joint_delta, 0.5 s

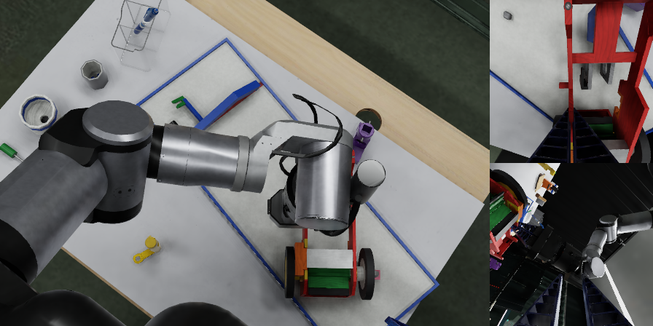R joints -16 -38 19 -49 -140 96 16, 268 -155 228, 5 100 3, -60 1 80, 29. L joints -58 19 -60 -70 53 81 -4, 347 24 77, 0 0 -100, 58 -82 0, 5. Camera 146 -2 1197, 19 14 -97, 59 -81 0

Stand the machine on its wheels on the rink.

R500500500500500500500501 L492530526446531541480495
